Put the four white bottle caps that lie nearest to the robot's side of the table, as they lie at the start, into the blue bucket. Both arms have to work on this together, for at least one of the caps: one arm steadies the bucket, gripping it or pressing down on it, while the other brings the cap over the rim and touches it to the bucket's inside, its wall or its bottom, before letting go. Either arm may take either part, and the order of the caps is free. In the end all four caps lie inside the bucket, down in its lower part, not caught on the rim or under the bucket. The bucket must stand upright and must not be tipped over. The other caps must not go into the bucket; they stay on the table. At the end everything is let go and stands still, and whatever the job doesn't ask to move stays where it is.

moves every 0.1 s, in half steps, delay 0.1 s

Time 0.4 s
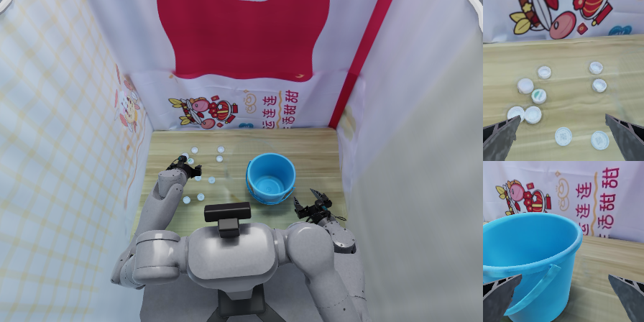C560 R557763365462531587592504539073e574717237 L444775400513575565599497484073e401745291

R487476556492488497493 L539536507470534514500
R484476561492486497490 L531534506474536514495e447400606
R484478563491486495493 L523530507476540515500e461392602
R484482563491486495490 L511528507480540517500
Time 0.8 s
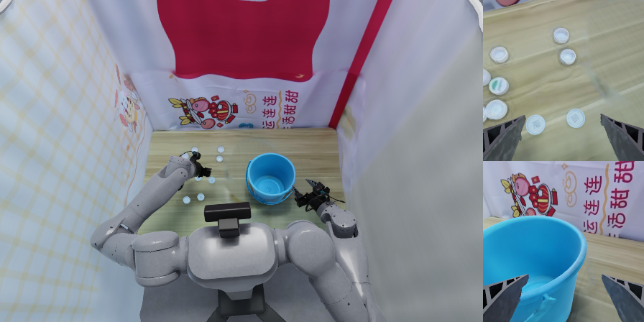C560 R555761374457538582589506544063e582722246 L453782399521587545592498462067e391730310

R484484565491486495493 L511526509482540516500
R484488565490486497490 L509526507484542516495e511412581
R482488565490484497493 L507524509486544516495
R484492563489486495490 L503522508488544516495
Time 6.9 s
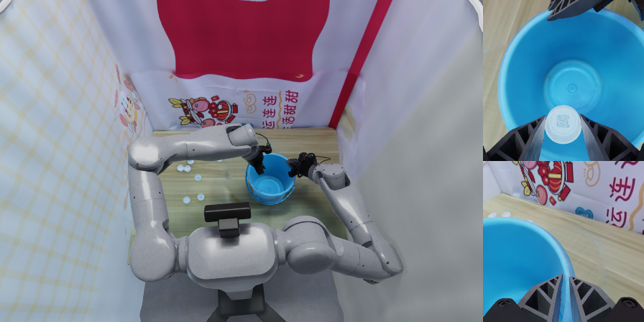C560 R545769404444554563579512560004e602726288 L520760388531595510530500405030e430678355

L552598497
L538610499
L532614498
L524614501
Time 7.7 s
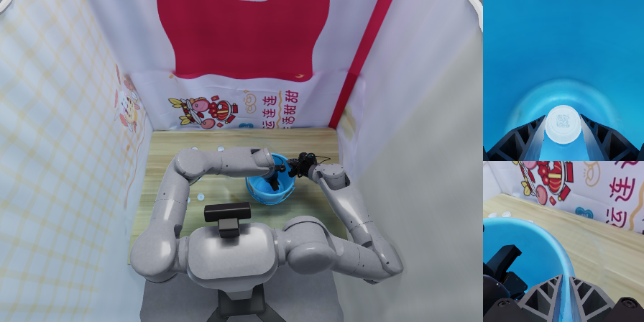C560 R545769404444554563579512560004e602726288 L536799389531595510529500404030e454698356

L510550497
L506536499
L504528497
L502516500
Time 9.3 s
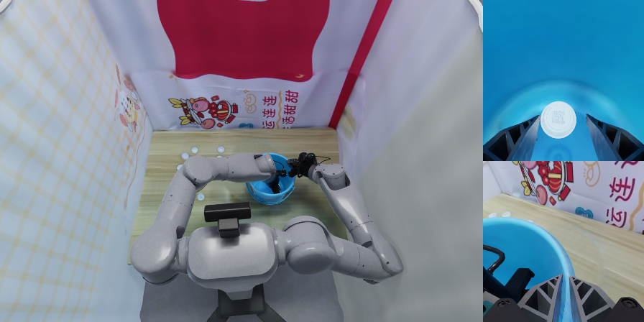C560 R545769404444554563579512560004e602726288 L537807388531595509529499404042e458703354

L478402499
L476384499
L473380497
L469380498
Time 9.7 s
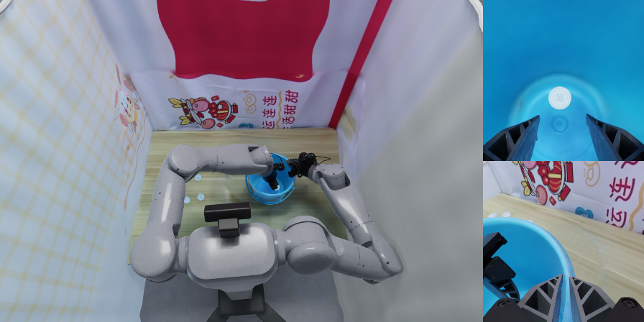C560 R545769404444554563579512560004e602726288 L532788387530595508530499405042e448691356

L463382497
L447390497
L435398496
L410430494501500504500e432418471
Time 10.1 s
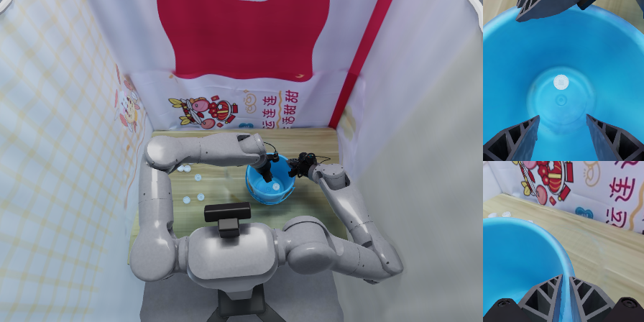C560 R545769404444554563579512560004e602726288 L523767385531595508529499404042e436677355

L396456493501500508500e435424464
L382492495501500510506
L384516493499500508506
L388540489497498506507
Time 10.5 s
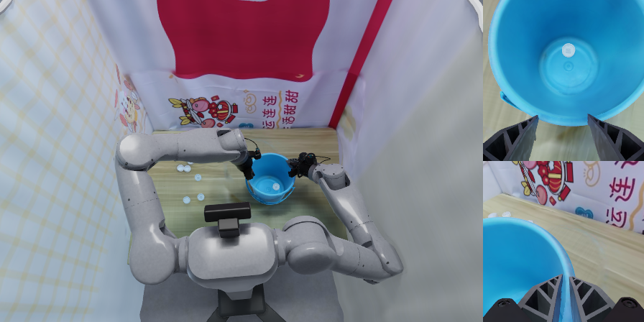C560 R545769404444554563579512560004e602726288 L503761383526596508529500404045e422666350

L394548490499498506500e448490475
L397558487497498506505e457496477
L400562489499498506500
L404568488497498504500
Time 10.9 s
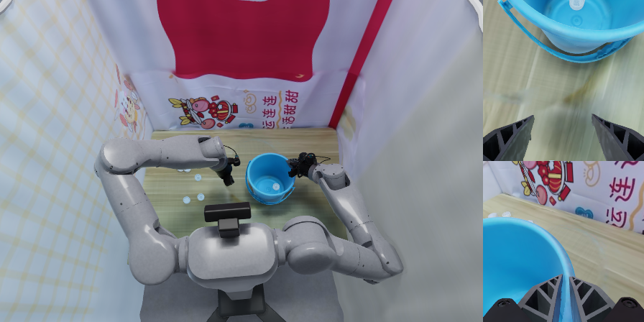C560 R545769404444554563579512560004e602726288 L482772381522597508529501404053e411666345

L407574484495500505500
L407574486497498506500
L406574488497498506500
L410570488497498506500
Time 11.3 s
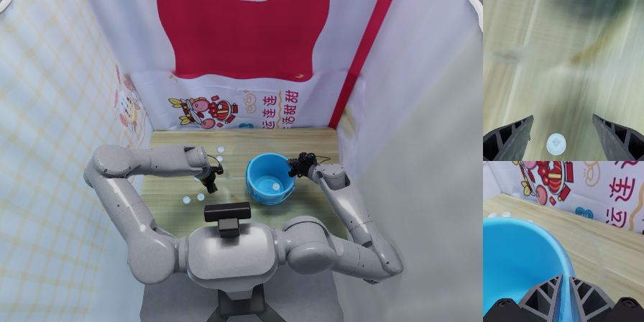C560 R545769404444554563579512560004e602726288 L463786379518598506528500404053e404671342

L414568489497498506500
L438550490e474530489
L455534494e478526489
L482516498
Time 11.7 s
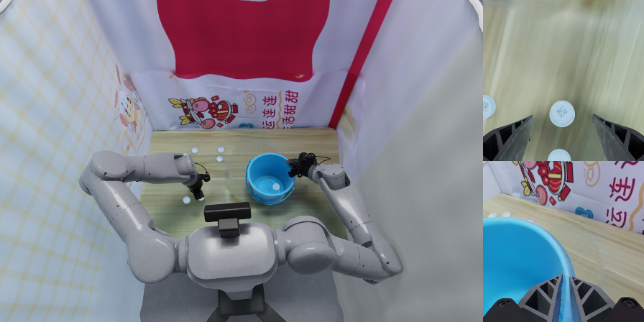C560 R545769404444554563579512560004e602726288 L448798377515599504528500404053e400676341

L494504501
hold
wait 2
L502518502
L504538501
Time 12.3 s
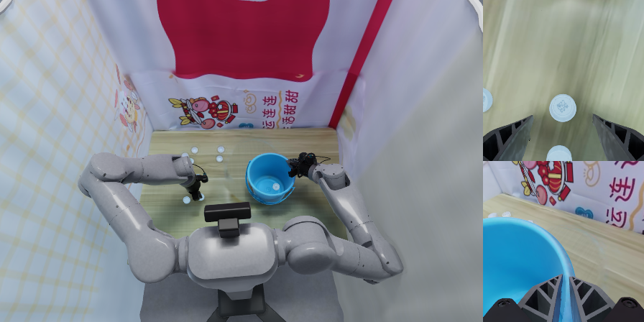C560 R545769404444554563579512560004e602726288 L447800377515599504529500404053e399679340

L506546497
L506542497
L504532499
L504524499
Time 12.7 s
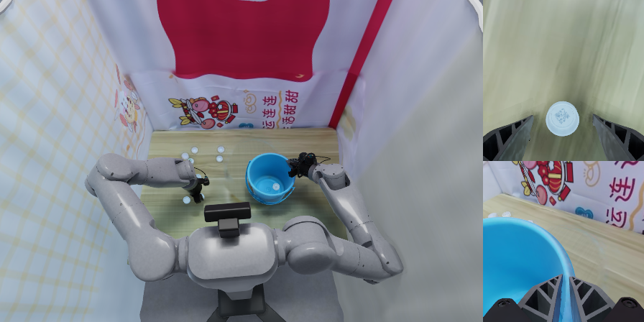C560 R545769404444554563579512560004e602726288 L447808377515599504529499404053e401683343

L504512501500500502468
L502506502500500502468
L503502504500500500480
L500502502500500500491
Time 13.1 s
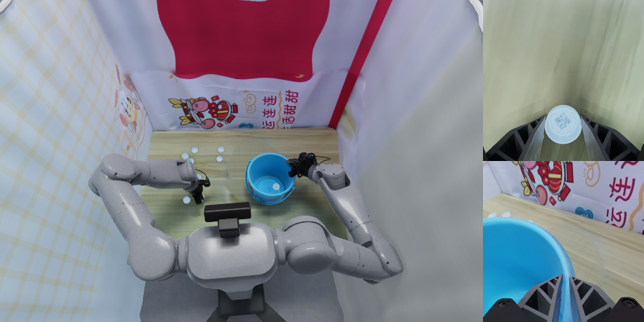C560 R545769404444554563579512560004e602726288 L448810377514599504529500404031e402685343

L500502500500500500491
L502502500500500500491
hold
L500478498
L500454498
L527428505498500498490
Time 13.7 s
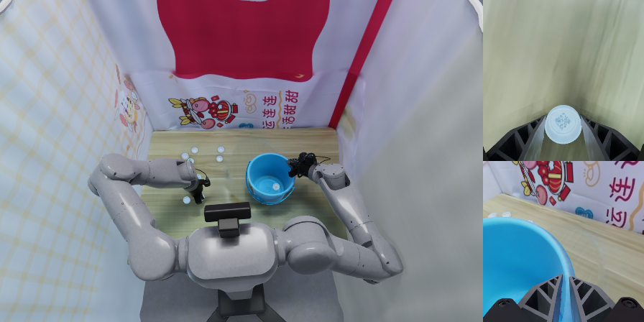C560 R545769404444554563579512560004e602726288 L448808376514599504529499404031e402683343

L556416509496500499490
L581412516496502499490
L587414515496502497490e528472512
L589418515496502497490e534472516
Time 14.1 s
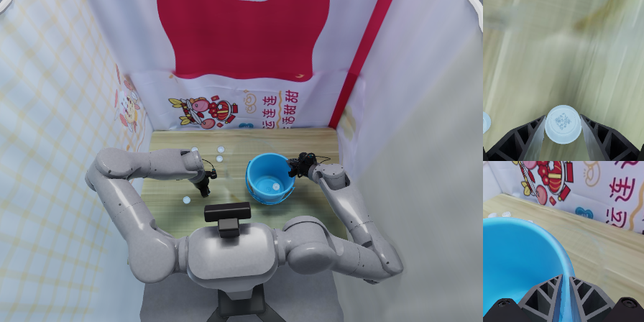C560 R545769404444554563579512560004e602726288 L459792378514599500530495405031e404675344

L591418514494502497490
L589418517496502499490
L589418519496502499490
L591422514496502499490
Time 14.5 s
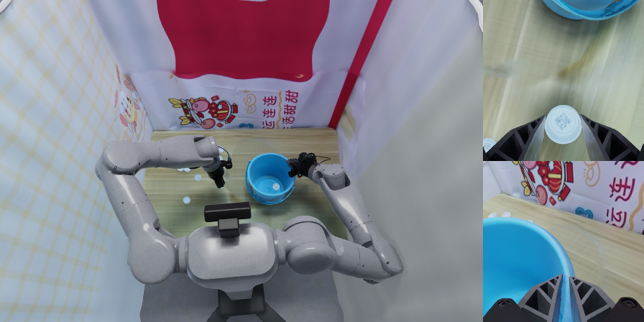C560 R545769404444554563579512560004e602726288 L476776379516599494530489405031e413669347

L595424514496502499490e578454514
L600432509494502497490e588454511
L599438513496502499490
L603454505494500499490
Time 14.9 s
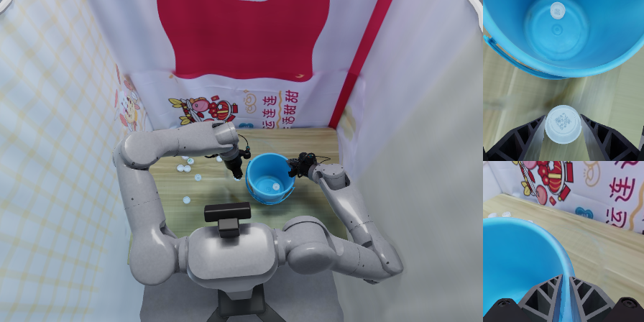C560 R545769404444554563579512560004e602726288 L498761381518598488529483406031e430663350

L613466499494500499490
L614502493492502497490e604514510
L610530490490502497490e610530508
L580570494
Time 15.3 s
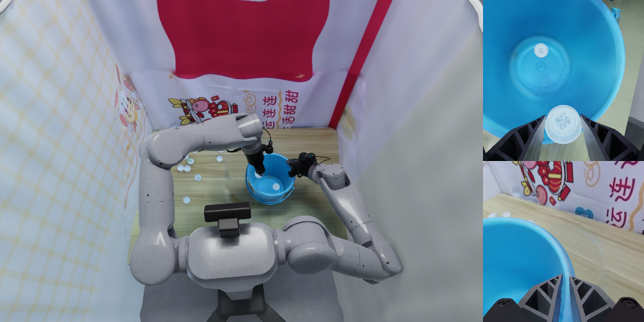C560 R545769404444554563579512560004e602726288 L517758380520597483529477407031e445664352

L560596496
L538612497
L526616499
L516616502
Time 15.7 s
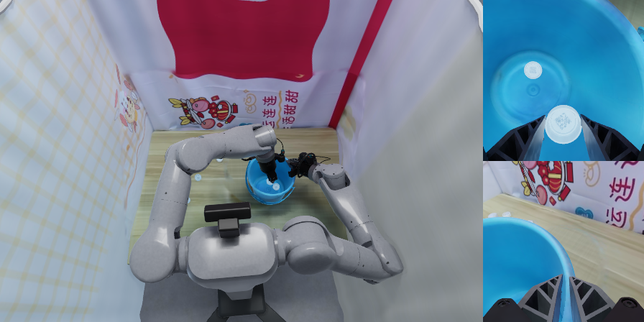C560 R545769404444554563579512560004e602726288 L528777380519596481529476407031e459678354

L512616500
L508600499
L506586497
L506564499
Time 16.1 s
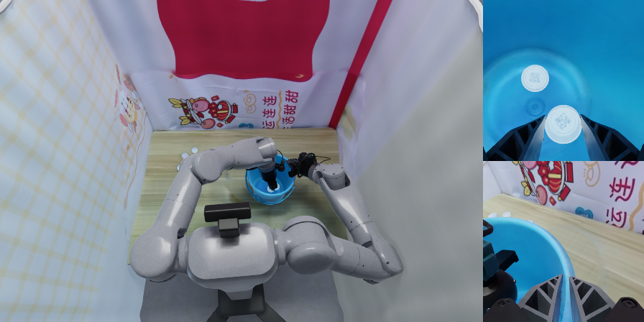C560 R545769404444554563579512560004e602726288 L530798381519596481529476407031e466694353

L506550499
L504534501
L504524499
L502512500500500500514
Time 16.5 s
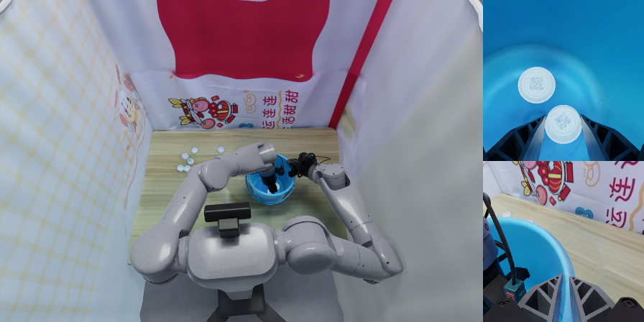C560 R545769404444554563579512560004e602726288 L531807381519596481529476407031e470703350

L502506500500500500512e494512499
L500502500502500500508e492508501
L504500497
hold
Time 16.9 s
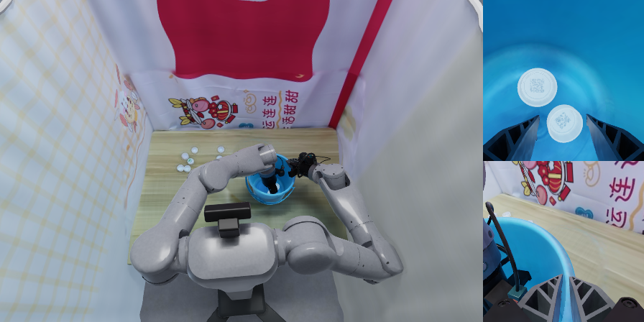C560 R545769404444554563579512560004e602726288 L531808381519597482529477407042e470705350

hold
hold
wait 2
L498482498
L497464496
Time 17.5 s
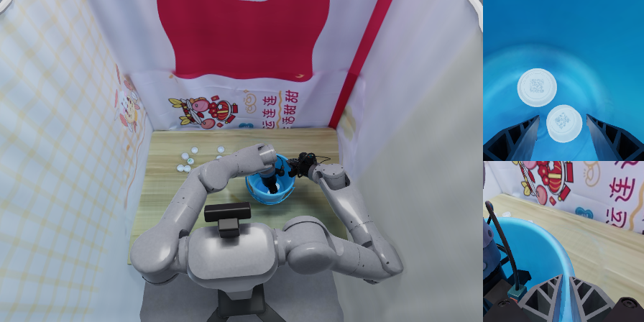C560 R545769404444554563579512560004e602726288 L531807381519596482529477407042e468702351

L494430499
L490406499
L488390502
L488386500
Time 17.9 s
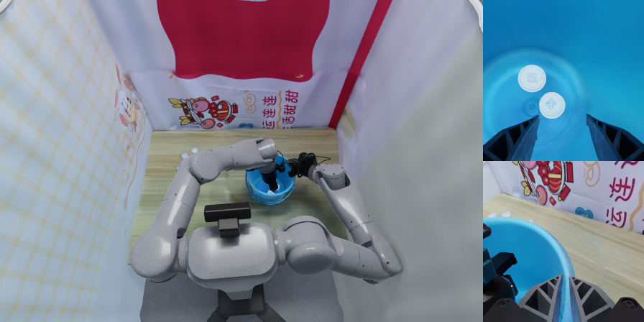C560 R545769404444554563579512560004e602726288 L530793380519596481529476407042e463692354

L482386500
L474388505
L453398514
L440406520
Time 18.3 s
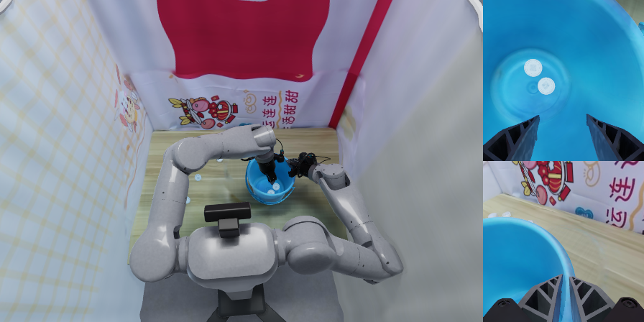C560 R545769404444554563579512560004e602726288 L526771380519596481529476407042e455676354

L417432531506500501500e449422482
L404456539510500503500e449428479
L388486541511498505500
L388504541508498503500
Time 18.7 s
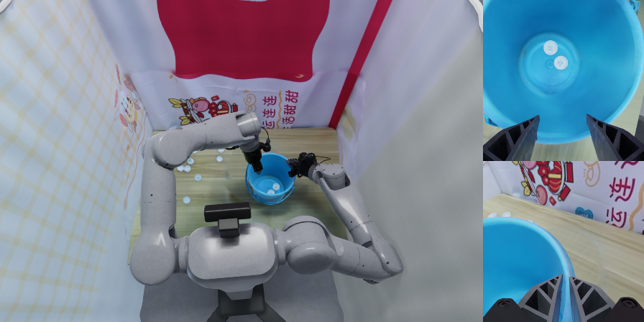C560 R545769404444554563579512560004e602726288 L510760386518597486528481406042e444663352

L392522534506498501507
L395532532506498501507
L396546526506498503507e453504494
L400554521504498503500e455512496
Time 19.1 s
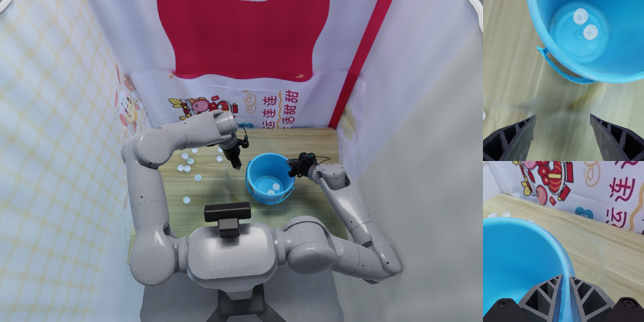C560 R545769404444554563579512560004e602726288 L489764394517598492528487405049e433661350

L401562517504498503505
L405568515504498501500
L407574510504498501500
L409574510504498501500
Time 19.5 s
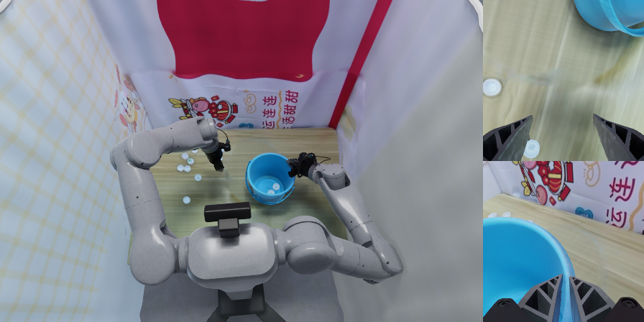C560 R545769404444554563579512560004e602726288 L470776398516599497528493404054e424665350

L409574512504498501500
L409574514506496501500e455552496
L413572511506496501500e457552496
L422568508504498501500
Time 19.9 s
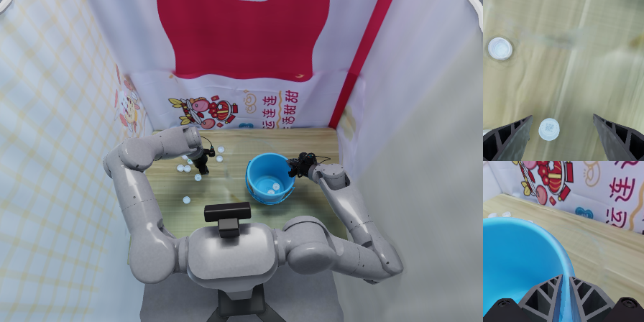C560 R545769404444554563579512560004e602726288 L452790402515599502528498404054e417673350

L440550506
L456536504502498502500
L478518501
L490510497
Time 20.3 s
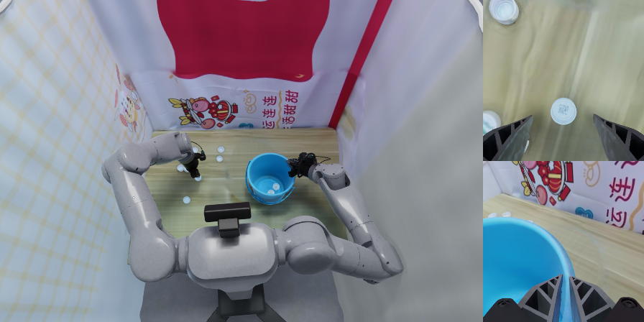C560 R545769404444554563579512560004e602726288 L442798403514599505529501404054e413679349

L498504498
L498504498
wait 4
L500520500
L502540500
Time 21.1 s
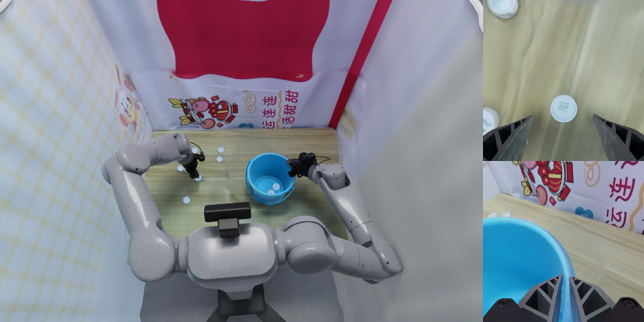C560 R545769404444554563579512560004e602726288 L441800404514599505530501404054e413681350

L507548495
L510544497
L508532499
L506522499
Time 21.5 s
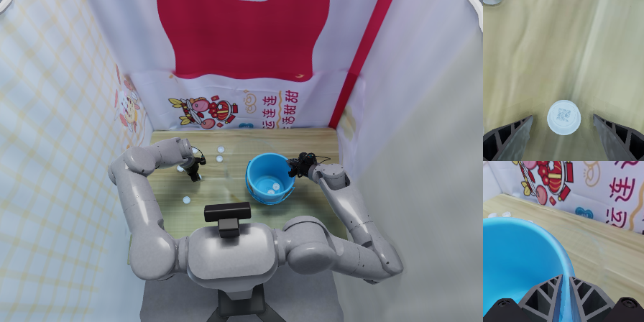C560 R545769404444554563579512560004e602726288 L442808403514599505529501404054e415686351

L506512499500500498467
L506506499500500498467
L504502501500500500480
L504500501500500500491
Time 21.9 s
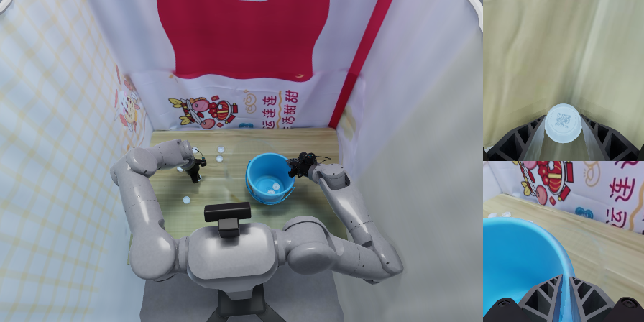C560 R545769404444554563579512560004e602726288 L442810403514599505529500404031e415688351

L504500499498500500491
L504500499498500500491
L504500499
hold
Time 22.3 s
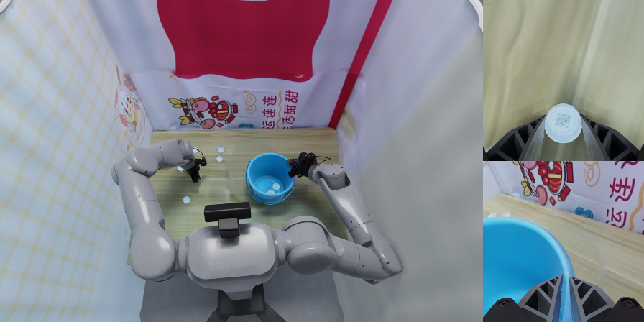C560 R545769404444554563579512560004e602726288 L442810403514599504529500404031e416688351

hold
L502476498
L501452496
L528426496504500499490
L556414493508500501490
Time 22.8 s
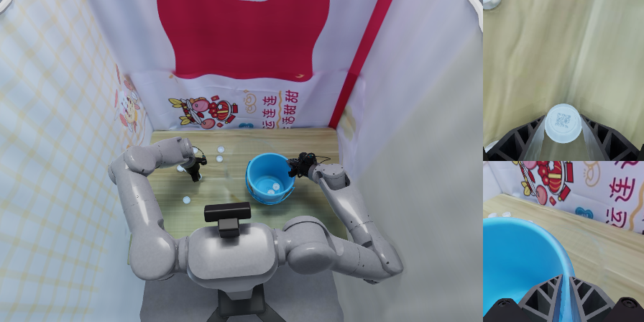C560 R545769404444554563579512560004e602726288 L443805402513599504530500404031e415684351

L581412489508502501490
L587416489508500503490
L593420488508502503490e505464493
L595420485508504501490e507470495
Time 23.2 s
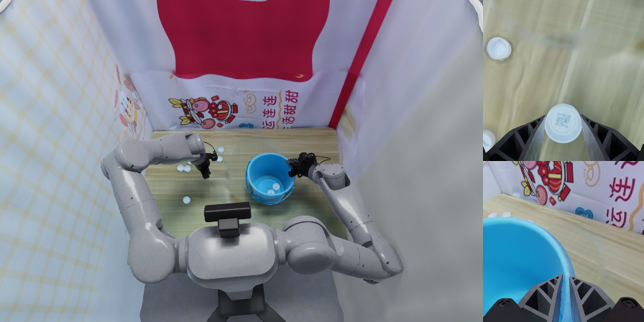C560 R545769404444554563579512560004e602726288 L458789399511599509531505405031e416672349

L593420488508502499490
L591420488508502503490
L595422487508502503490
L597426487508502501490
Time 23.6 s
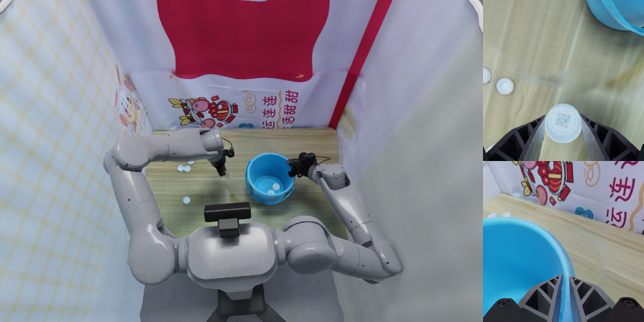C560 R545769404444554563579512560004e602726288 L476774396509599514531510405031e420666349

L599432487508504501490
L603436486508504503490e578452498
L610448490510502503490e595454498
L609456498515502506490
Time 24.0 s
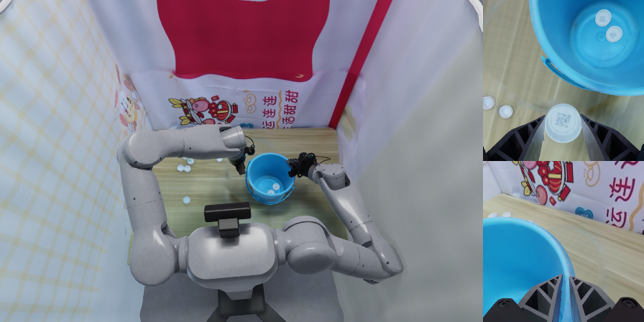C560 R545769404444554563579512560004e602726288 L499760393508598519530516406031e434660350

L608490494513502506490
L610518496513502504490
L586564493504502501490e600536505
L566592493e584554507
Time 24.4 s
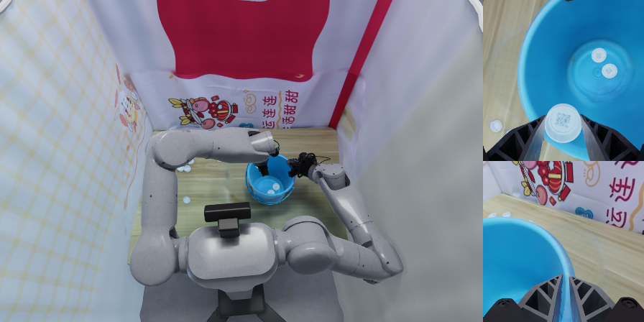C560 R545769404444554563579512560004e602726288 L518761392506596526529523407031e451661350

L533610502
L524618499
L514620500
L512618498
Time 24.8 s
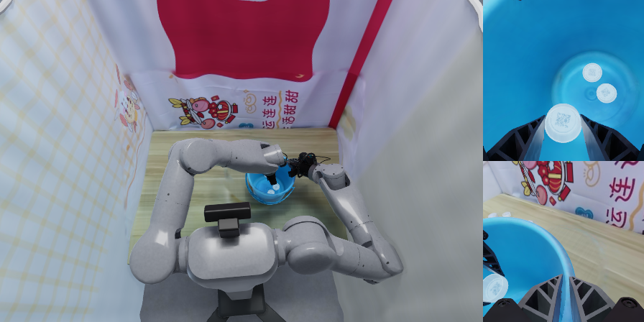C560 R545769404444554563579512560004e602726288 L526782392506596526529523407031e463674352

L508602499e515594504
L506588497e508588501
L506568497
L504552497
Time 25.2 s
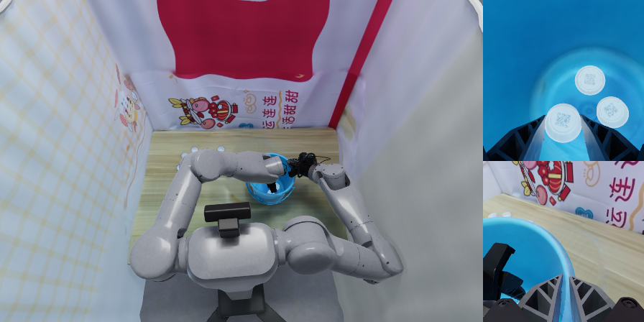C560 R545769404444554563579512560004e602726288 L527801392506596526529524407031e467690353

L502534500
L502524502
L501514504502500502514e494524499
L500506502502500502512e490520501
